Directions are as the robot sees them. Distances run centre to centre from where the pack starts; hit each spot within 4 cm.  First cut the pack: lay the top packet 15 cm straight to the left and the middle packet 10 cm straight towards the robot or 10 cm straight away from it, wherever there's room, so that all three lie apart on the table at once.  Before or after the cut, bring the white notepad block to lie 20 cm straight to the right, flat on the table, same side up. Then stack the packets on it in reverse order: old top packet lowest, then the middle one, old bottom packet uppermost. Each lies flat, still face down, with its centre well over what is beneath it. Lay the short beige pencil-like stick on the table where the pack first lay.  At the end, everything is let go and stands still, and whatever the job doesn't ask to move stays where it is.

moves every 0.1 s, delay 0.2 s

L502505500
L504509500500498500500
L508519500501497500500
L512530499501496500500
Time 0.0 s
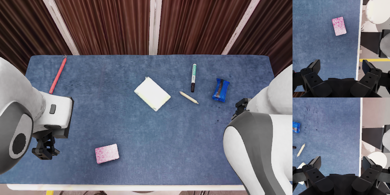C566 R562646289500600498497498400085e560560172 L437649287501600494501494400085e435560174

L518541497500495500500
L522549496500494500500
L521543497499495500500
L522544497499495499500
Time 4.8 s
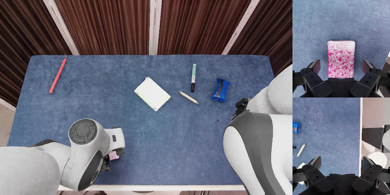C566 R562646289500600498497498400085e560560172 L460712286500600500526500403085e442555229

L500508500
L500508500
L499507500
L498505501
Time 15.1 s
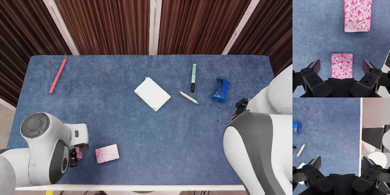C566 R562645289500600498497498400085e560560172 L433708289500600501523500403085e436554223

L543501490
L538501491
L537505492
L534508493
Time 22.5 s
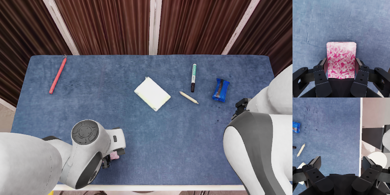C566 R562645289500600498497498400085e560560172 L460717287500600500526500403053e442558236

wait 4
L500494499
L500489499
L499481506
L497472512
L495471527
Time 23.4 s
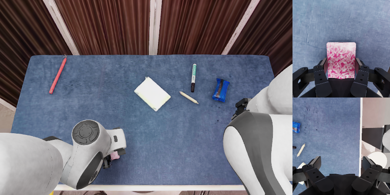C566 R562645289500600498497498400085e560560172 L461717287501600500527500404054e442557236

L495472538
L495480532
L496489535
L496496538
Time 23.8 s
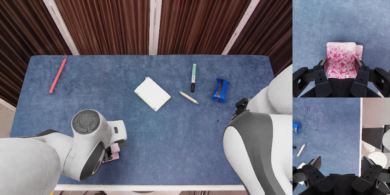C566 R562645289500600498497498400085e560560172 L461710294500600501527501404054e442556231

L496501531
L496510532
L495516530498502501490
L494518528497502501490
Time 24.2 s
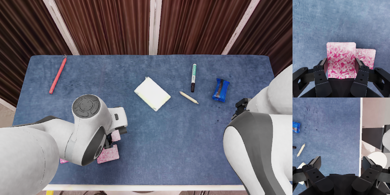C566 R562645289500600498497498400085e560560172 L462707304501600502528502404054e441556233

L495521523
L496521518
L496520513
L497515510
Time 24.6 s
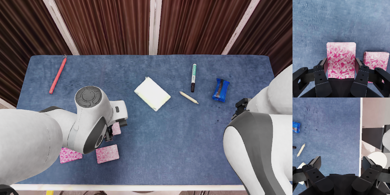C566 R562645289500600498497498400085e560560172 L461711310500600501527501404054e441559241

L497513508
L498511507
L498511506
L498509505
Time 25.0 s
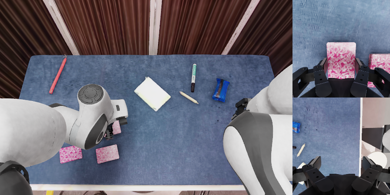C566 R562645289500600498497498400085e560560172 L461715312500600499526499404054e441562246

L498509505
L499508505
L499507505
L499507505
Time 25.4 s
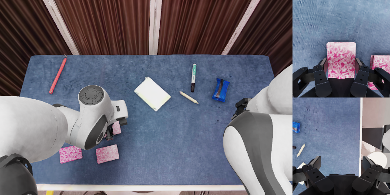C566 R562645289500600498497498400085e560560172 L461717312500600499527499404054e441563248

L498505505
L498504505
L498503505
L498503505
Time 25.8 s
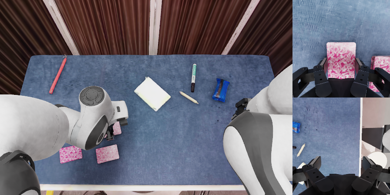C566 R562645289500600498497498400085e560560172 L461718312500600499527499404054e441564250

L498503505
L498503504
L499502504
L499502503
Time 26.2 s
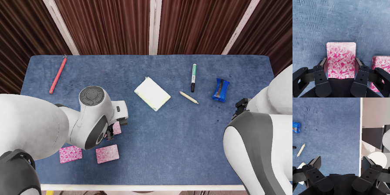C566 R562645289500600498497498400085e560560172 L461718312500600499526499404054e441564250

L499502503
L499501502
L500501502
L500501502
L500501502
L499501502
L499501502
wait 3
L500501501501500500531
L500500500501500500531
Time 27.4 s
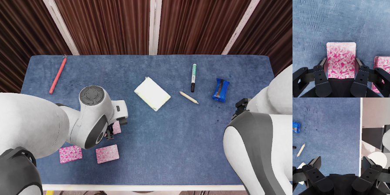C566 R562645289500600498497498400085e560560172 L460719313500600499526499404054e441564251

L500500500500500500531
L500500499500500500526
L500500499500500500514
hold
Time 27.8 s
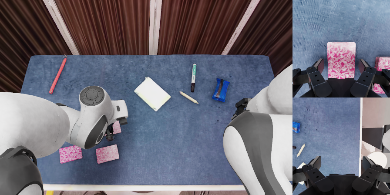C566 R562645289500600498497498400085e560560172 L460719314500600500526500404076e441565251

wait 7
R498503504500497500500 L499495499
R495505507500494500500 L499490499
R490510515500489500500 L497479497
R485516523500485500500 L494469495
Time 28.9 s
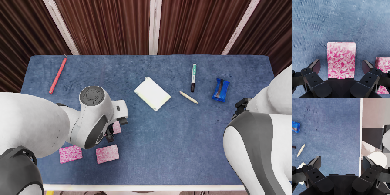C566 R562645289500600498498498400085e560560172 L460719314500600500526500404085e441564250

R480523532500484500500 L485460488
R477527538499483500500 L477455480
R480524536499486500500 L475460476
R479524539498487500500 L471467471
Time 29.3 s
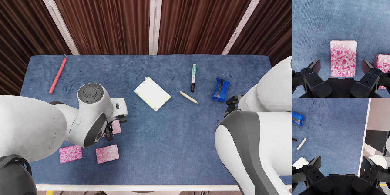C566 R558649293500600499511499401085e561558177 L459714314499600501527501404085e440562247

R478523541499488500500 L469474468
R476524543499488500500 L469479466
R474526544499487500500 L467483466
R473527545499487501500 L466485466
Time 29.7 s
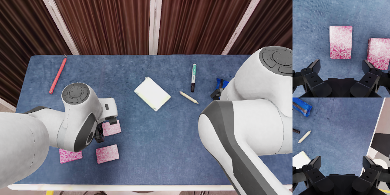C566 R552656302501600499524499403085e562554189 L451706310499600501528501404085e438557236

R474527545499487501500 L465486466
R474528545499487501500 L465487467
R473528546499487501500 L465488467
R473528545499488501500 L466488467
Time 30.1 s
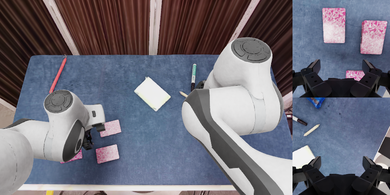C566 R545663312501600499536499407085e560552204 L442704303499600500527501404085e437555228

R472528546500488501500 L468489469
R472528546500487501500 L471489470
R473528545500487500500 L473489472
R473528545500487500500 L478490475
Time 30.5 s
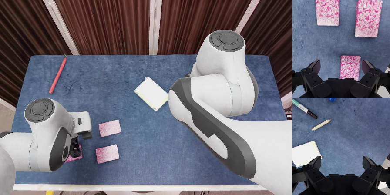C566 R538670323501600499547499412085e558553219 L432703296498600500527500404085e436553222

R474529546500487500500 L482491478
R475529546500487500500 L485491480
R475529547500487499500 L489492483
R476529548501487499500 L491492485
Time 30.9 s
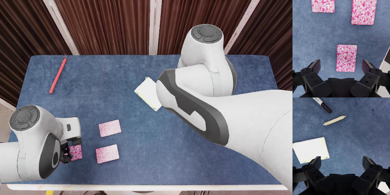C566 R531676332500600498556499417085e555556231 L426702291499600500528500404085e435553218

R476529547501487499500 L493493486
R475530547501486499500 L495493488
R475530547501486499500 L496494489
R475530547501486499500 L497494490
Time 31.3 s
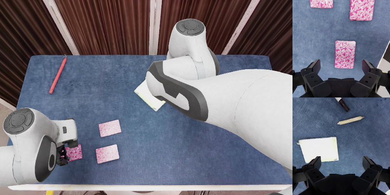C566 R523684344500600498566499425085e552562246 L423702289499600500528501404085e435553216

R475531547501487499500 L497494490
R476531547501487499500 L497494490
R476532546501487499500 L497494490
R478534544501486499500 L498494491
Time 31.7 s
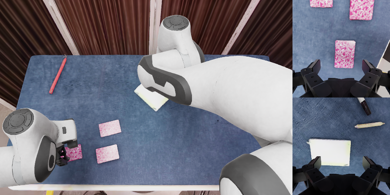C566 R516691353500600498574499433085e549569256 L423702289499600500528501404085e435553216

R479537541501486499500 L500494494
R481535537500487499500 L501496497
R484536532500486499500 L502498499
R487534528500485499500 L502500501
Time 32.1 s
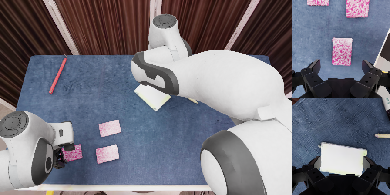C566 R509701364499600499583500444085e546580267 L422701287500600500527500404085e435552212

R490530523500487499500 L502502501
R493527518500487499500 L502502501
R495523514500487499500 L502502502
R496519512501488499500 L502502502
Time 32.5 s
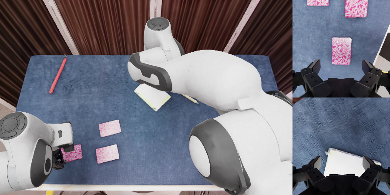C566 R505709370499600499589500454085e544588273 L422700286500600500527501404085e435552210

R498514510501491499500 L502502502
R499512509501490499500 L502502502
R499511509501489500500 L502502502
R499512509501488500500 L502502502
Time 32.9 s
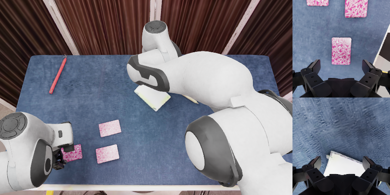C566 R504715371500600499593500464085e543593276 L422700286500600500527500404085e436552210

R499512509501488500500 L501502502
R500513509501488500500 L501502502
R500511508502491500500 L500502502
R500510508502494501500 L500502502
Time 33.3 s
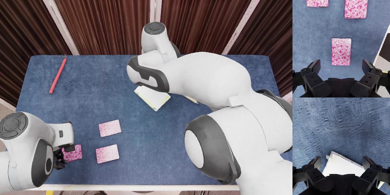C566 R504717371500600498597499474085e543595277 L423700286500600500526500404085e436552210

R499508508502497501500 L499502502
R499507508 L499502502
R499506508 L500502502
R499505508 L500502502
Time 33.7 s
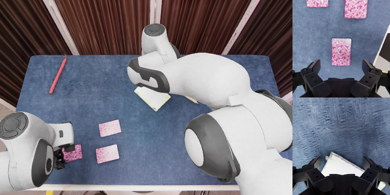C566 R504719371500600498598499479085e544596278 L423700286500600500526500404085e436552210

R499505508 L500502502
R499505508 L500502502
R500504507 L500502502
R500504506 L500502502
R500502504 L500502502
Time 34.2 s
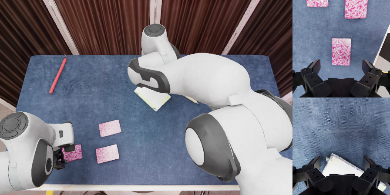C566 R504719372500600499598500480085e544597278 L423700286500600500526500404085e436552210

R499500502 L500502502
L500502502
L500501502
hold
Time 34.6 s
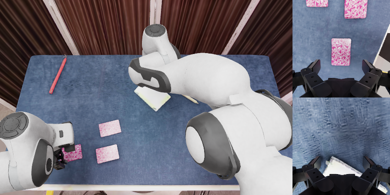C566 R504720373500600500598500480085e544598279 L423700286500600500526500404085e436552210

hold
hold
hold
R500500499
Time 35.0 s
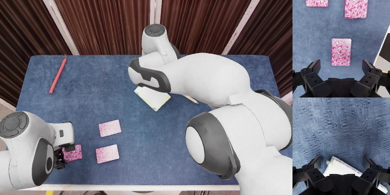C566 R504720374500600500598500480085e544598279 L423700286500600500526500404085e436552211

R500500498
R499500496
R498500494500499500500
R498500491
R498500489
R499500485500499499500
R500500482
R501499478
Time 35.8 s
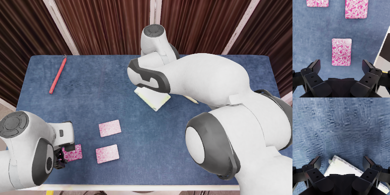C566 R503720373499600500598501481085e544598279 L423700287500600500526500404085e436552211

R503497475
R504495471
R505495466
R505495463
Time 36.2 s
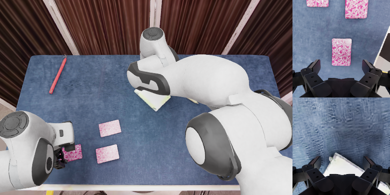C566 R502721371499600501599501483085e544597278 L423700287500600500526500404085e436552211

R506495461
R507495460
R507495460
R508495460
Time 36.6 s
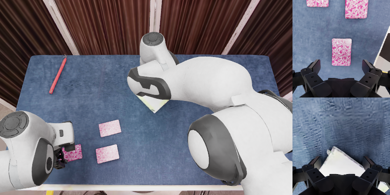C566 R502721366499600501599501484085e545593276 L423700287500600500526500404085e436552211

R508495460
R508495460
R508495461499503499500
R509495461
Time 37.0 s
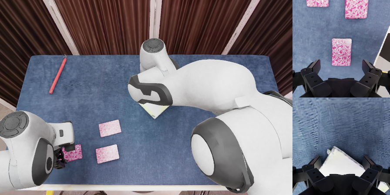C566 R502721360499600501599501484085e545589274 L423700287500600500526500404085e436552211

R509495461499503499500
R509495461499503499500
R509495461499503499500
R510495461499503499500
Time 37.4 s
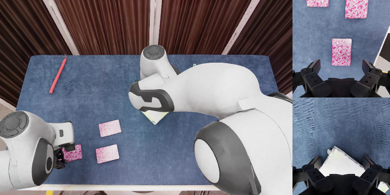C566 R502721352499600501599501485085e545585271 L423700287500600500526500404085e436552211

R510495461499503499500
R510495461499503498500
R510495461499504498500
R510495461499504498500
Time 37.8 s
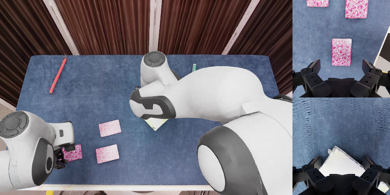C566 R503721346499600500599501485085e546582269 L423700287500600500526500404085e436552211

R510495462500504499500
R510495461500503499500
R510495461500503498500
R511495460499503498500
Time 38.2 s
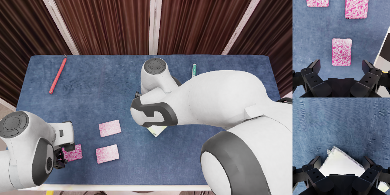C566 R503721340499600500599501485085e546579266 L423700287500600500526500404085e436552211

R510495461499504498500
R510495462500504498500
R510494463500504498500
R511494462500504498500
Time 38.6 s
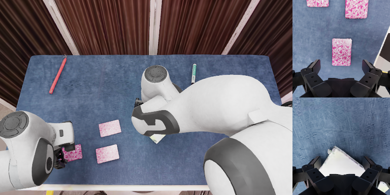C566 R504721333499600500599501485085e546576264 L423700287500600500526500404085e436552211

R511494462500503498500
R511494463500503499500
R511494463500503499500
R512494463500504499500
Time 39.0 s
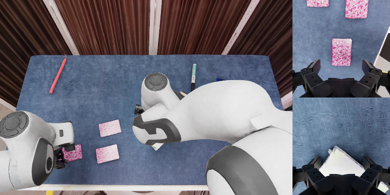C566 R504721325499600500599501485085e546573260 L423700287500600500526500404085e436552211

R512494463500504498500
R512494463500504498500
R511494463500504498500
R511494464500504498500
